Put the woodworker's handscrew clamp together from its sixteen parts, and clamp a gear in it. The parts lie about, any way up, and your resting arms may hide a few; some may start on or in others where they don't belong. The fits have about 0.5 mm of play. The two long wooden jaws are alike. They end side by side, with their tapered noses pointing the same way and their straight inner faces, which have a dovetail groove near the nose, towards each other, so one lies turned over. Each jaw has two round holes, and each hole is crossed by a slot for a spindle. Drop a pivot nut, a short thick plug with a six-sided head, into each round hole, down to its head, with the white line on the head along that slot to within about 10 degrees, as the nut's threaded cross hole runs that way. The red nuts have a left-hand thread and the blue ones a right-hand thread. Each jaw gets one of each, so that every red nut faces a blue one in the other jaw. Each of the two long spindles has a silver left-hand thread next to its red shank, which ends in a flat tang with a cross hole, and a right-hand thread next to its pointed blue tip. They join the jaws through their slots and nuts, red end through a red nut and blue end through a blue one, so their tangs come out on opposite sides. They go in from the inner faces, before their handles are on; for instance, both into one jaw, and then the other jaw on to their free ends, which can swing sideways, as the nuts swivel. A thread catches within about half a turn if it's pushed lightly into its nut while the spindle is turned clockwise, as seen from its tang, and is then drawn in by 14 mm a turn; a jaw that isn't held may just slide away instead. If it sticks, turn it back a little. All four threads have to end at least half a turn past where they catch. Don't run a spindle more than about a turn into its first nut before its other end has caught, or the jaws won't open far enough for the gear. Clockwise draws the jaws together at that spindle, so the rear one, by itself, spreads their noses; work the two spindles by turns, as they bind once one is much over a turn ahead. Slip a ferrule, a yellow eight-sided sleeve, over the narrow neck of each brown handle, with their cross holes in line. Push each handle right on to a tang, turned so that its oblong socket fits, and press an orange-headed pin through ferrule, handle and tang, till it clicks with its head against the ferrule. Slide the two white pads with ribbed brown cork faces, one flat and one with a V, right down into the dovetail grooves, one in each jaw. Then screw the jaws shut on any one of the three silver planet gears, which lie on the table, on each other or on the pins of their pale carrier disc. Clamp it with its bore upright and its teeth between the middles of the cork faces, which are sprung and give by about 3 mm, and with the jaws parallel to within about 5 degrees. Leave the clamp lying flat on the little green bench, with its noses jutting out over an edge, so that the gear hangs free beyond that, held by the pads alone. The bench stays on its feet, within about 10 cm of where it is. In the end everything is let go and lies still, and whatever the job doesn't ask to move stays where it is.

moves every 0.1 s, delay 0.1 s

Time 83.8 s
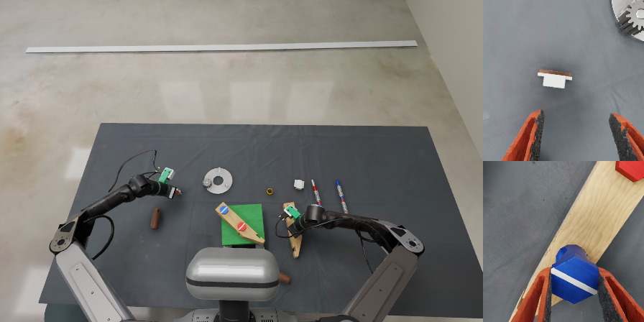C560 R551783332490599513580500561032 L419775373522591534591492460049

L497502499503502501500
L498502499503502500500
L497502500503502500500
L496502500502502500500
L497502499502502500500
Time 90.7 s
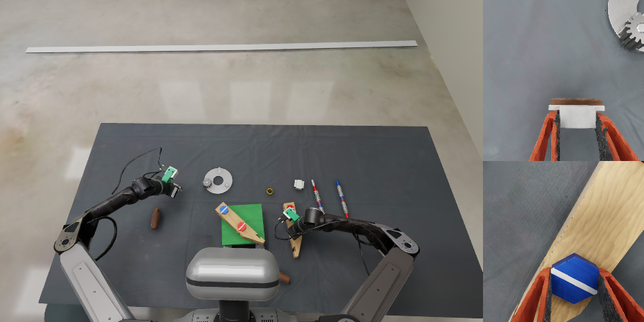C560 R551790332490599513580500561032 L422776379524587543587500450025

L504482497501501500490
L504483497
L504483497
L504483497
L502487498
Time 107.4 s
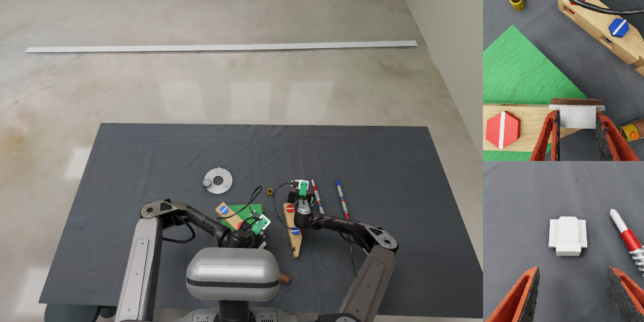C560 R559787377515565574598499480051 L512758322535586537572501431025

R498504501501500500500
R498504501
R498505500
R498504501
R498503501500501501500
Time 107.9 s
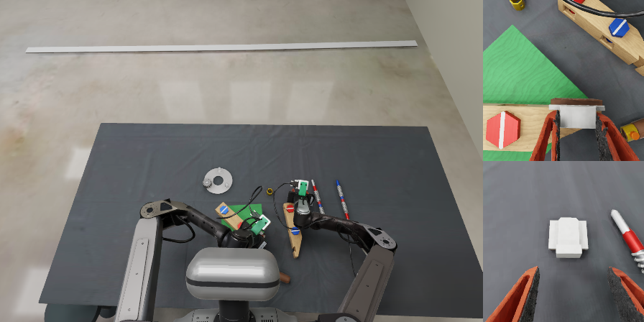C560 R560788378516565575598499480051 L512758322535586537572501431025

R498503501
R497502501
R498502500
R498502499
R498501499
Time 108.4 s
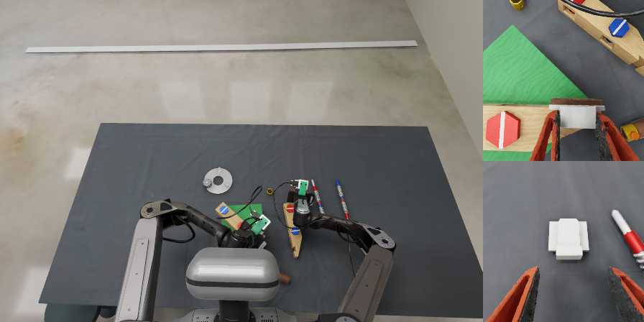C560 R560789378516564575598499479051 L512758322535586537572501431025

R498501499
R498501500
R498501500
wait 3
R501504505501500500491 L500501500
R502507509501500500491 L499503500
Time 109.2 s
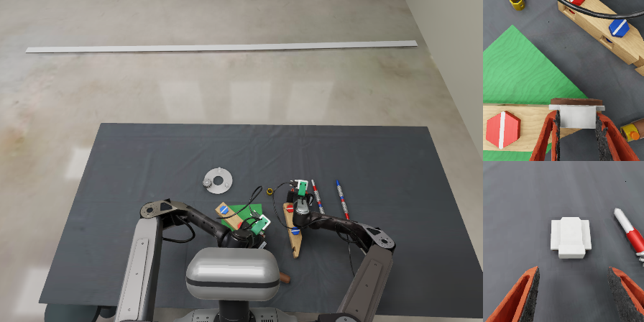C560 R559789378516564575598500479050 L512758322535586537572501431025

R502510510501500500495 L498503501
R501510511 L498503500
R501510511 L499502500
R501510511 L499502499
R500506507
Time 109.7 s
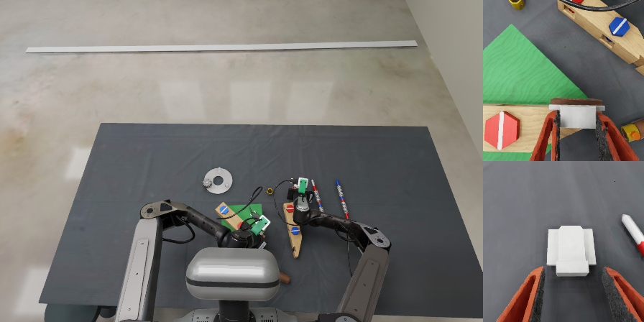C560 R560794384516564576598501479043 L512759321535586537572501430025

R500505506 L499501499
R500505507 L498501499
R500504504 L499503500
R499501501 L499504502
R499500500500500499460 L499505502
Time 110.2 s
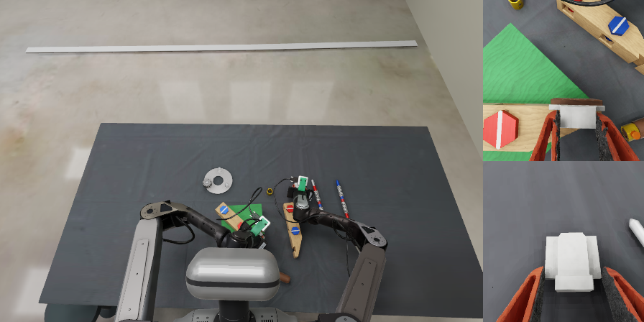C560 R561796386516564576598501479043 L512760321535586537571501430025

R500500500500500499460 L499505502
R500500500500500500473 L499504501
R500500500500500500475 L500502500
R501500500500500499476
R501500500500500499476
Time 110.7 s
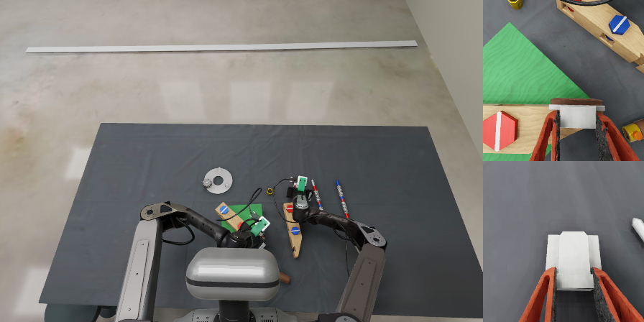C560 R560796386516563576598501479025 L512760321535586537571501430025

hold
hold
R501494500
R501488499
R501484499
R503480501
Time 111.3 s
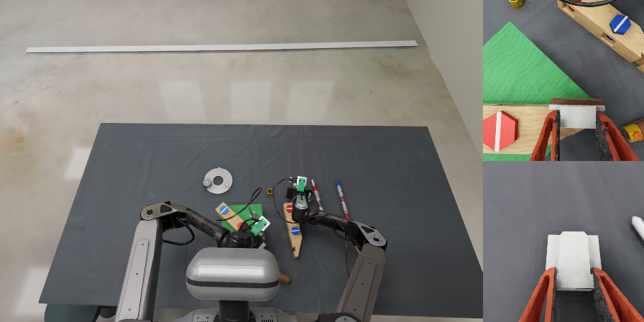C560 R560795386516564575598500480025 L511761321535586537571501430025

R506484502
R505485499500501501490
R503485496499501502490
R503482496499502502490
R504481497499502502490
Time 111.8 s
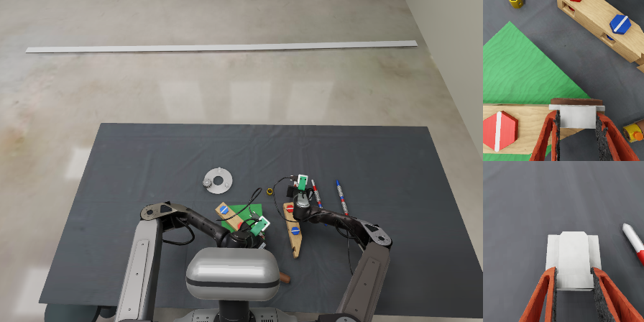C560 R559789384515565574598501479025 L511761321535586537571501430025

R503482498499502502490
R504483498
R503485498500502501490
R503487498499502502490
R502489497
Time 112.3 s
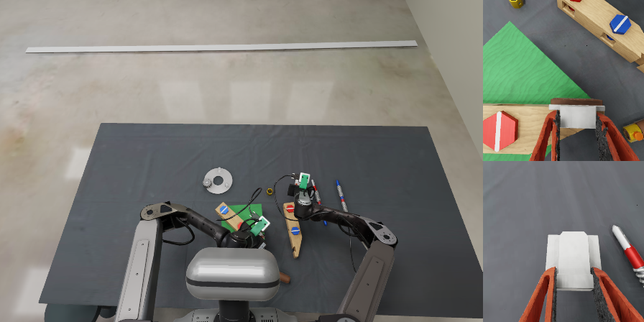C560 R559783382515568572597503477025 L511761321535586537571501430025

R503489497500501501490
R503491496499502501490
R503491497
R502491498500501501490
R502492497
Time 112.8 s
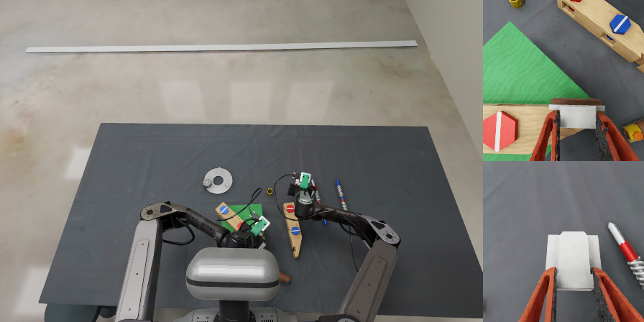C560 R559780380515569571597504475025 L511761321535586537571501430025

R503493497500501501490
R503494498499501502490
R504494498
R504493499
R503494499
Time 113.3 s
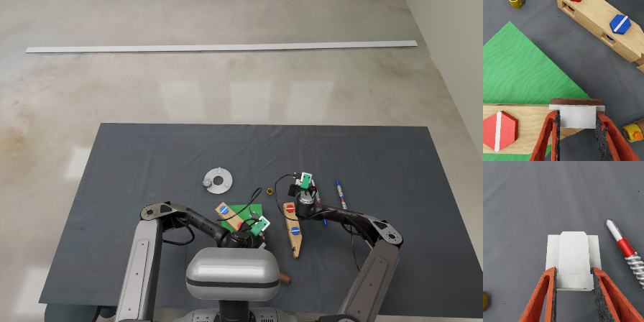C560 R559778379514570570597506475025 L511761321535586537571501430025

R502495499500501501490
R503495498
R503495498
R503495499
R503495499500502500490
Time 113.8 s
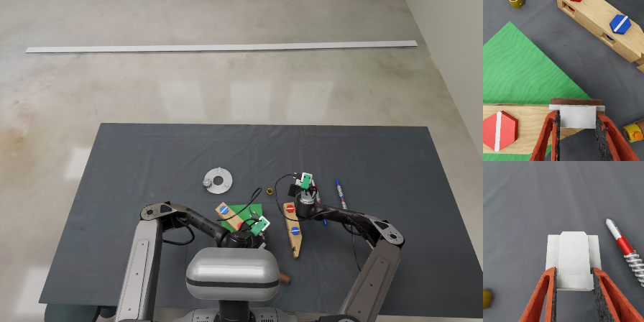C560 R559777378514570570596506474025 L511761321535586537571501430025

R502495499
R501495499500501501490
R500495498
R501495498
R502495499
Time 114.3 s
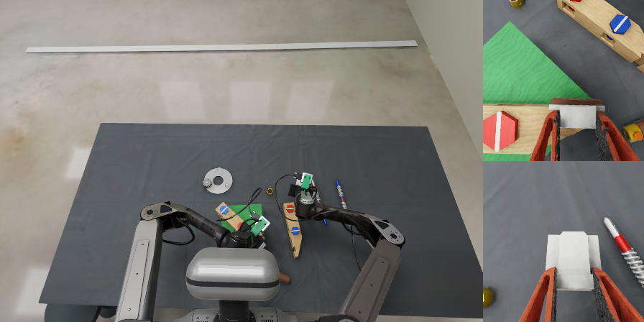C560 R559776377515571569596507473025 L511761321535586537571501430025

R503496499499501501490
R503496500
R503496501
R502497500
R502497500
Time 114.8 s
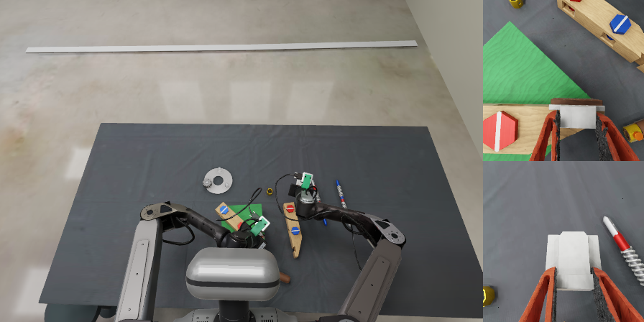C560 R559775377514572568596507472025 L511761321535586537571501430025

R502498500
R502498500
hold
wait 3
R499498495497502503490
R499495489494505507490
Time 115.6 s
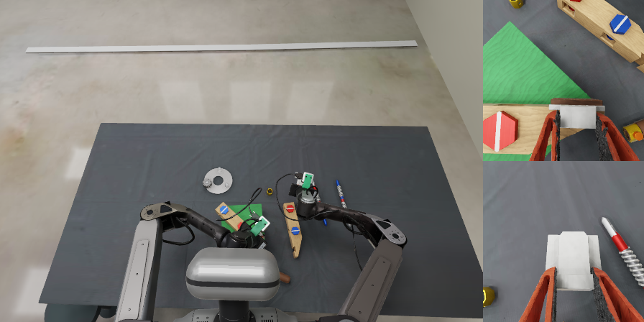C560 R559775376514572568595508471025 L511761321535586537571501430025

R500493490494506506490
R500493491494506506490
R497494489493506508490
R497495489493506508490
R499496490494506507490
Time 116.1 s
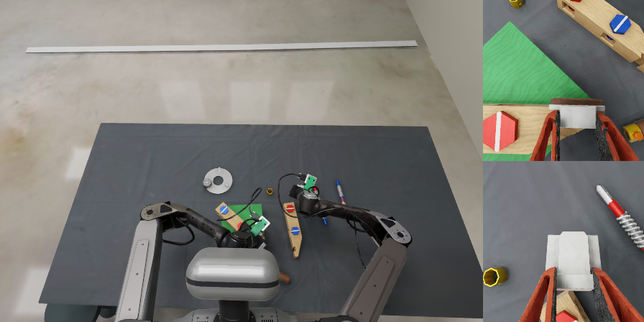C560 R558773370511582556590516459025 L511761321535586537571501430025

R499497488494506507490
R498498487493505508490
R498498487493505508490
R499498487493506508490
R499499487493506508490
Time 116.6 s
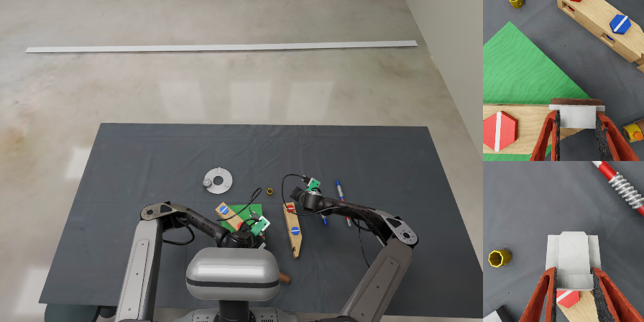C560 R556773363504590544582522447025 L511761321535586537571501430025

R499499487493506508490
R499499487493507508490
R499499487493506508490
R499499487493506508490
R499499486493507508490
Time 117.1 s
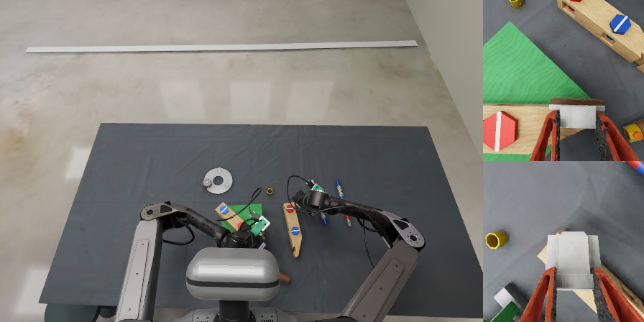C560 R555773355495595532572526435025 L511761321535586537571501430025

R499499486493506508490
R499499486493506508490
R499499487493507508490
R499500487493506508490
R499501486493506508490
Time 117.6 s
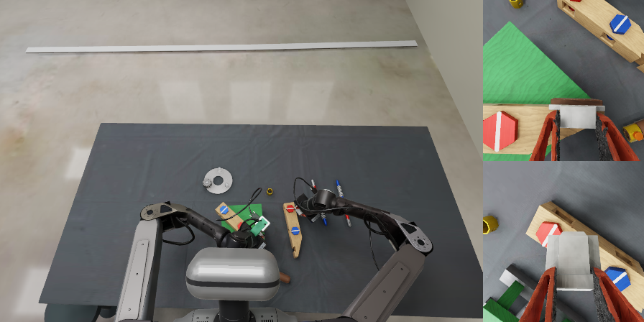C560 R553772348484597520560526424025 L511761321535586537571501430025

R499501485493506507490
R499502485493506507490
R500502490495504505490
R500502489495504506490
R498502486493506508490
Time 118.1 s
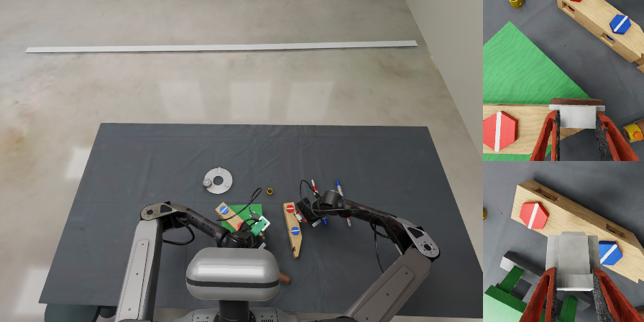C560 R552772342474596512550524417025 L511761321535586537571501430025

R499502484492507508490
R500502484492507508490
R499502484492506508490
R500502485492506508490
R499502485492507508490
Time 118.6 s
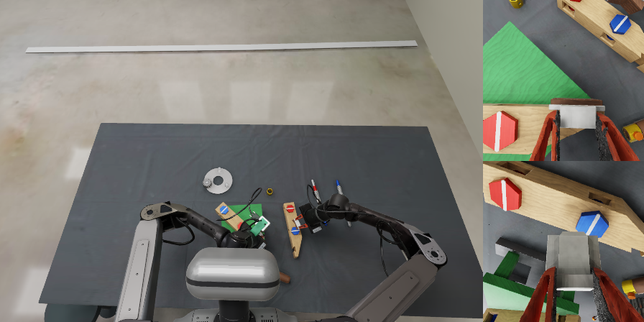C560 R551772335461592504537519409025 L511761321535586537571501430025

R499503484492507508490
R499503484492507508490
R500505484491507508490
R501506484490507509490
R502506487492506507490
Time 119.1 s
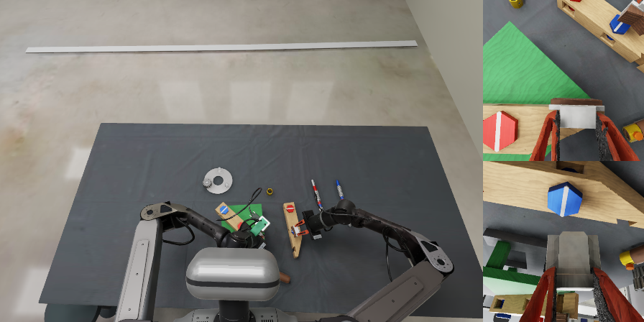C560 R549772327447585496524511403025 L511761321535586537571501430025

R503507490495505504490
R501506490497503503490
R499506489497502503490
R498505489497502502490
R498504490498502502490
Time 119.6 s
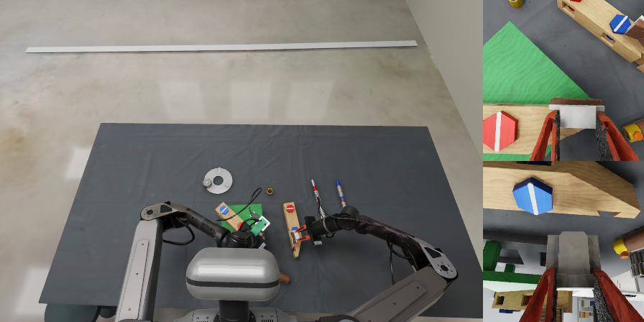C560 R549774323441580494517505402025 L511761321535586537571501430025

R499504492
R500504492498501501490
R499504494
R499504495499501502490
R499504495
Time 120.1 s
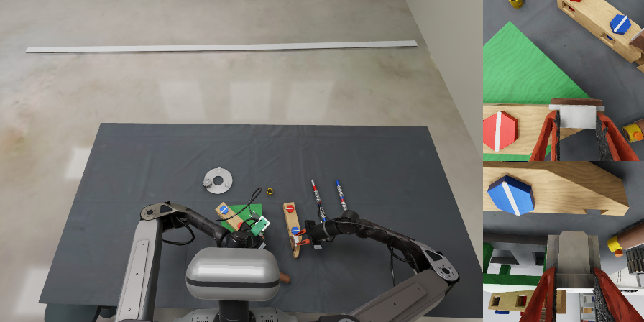C560 R548775320439579493515503401025 L511761321535586537571501430025

R500504494
R499504495499501501490
R499504496
R500504496
R500503496
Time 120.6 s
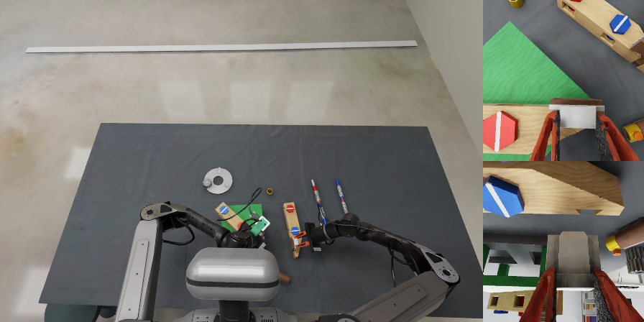C560 R548776318437578493514502401025 L511761321535586537571501430025

R500503497
R500503497499500501490
R499503497
R500503498
R500503498
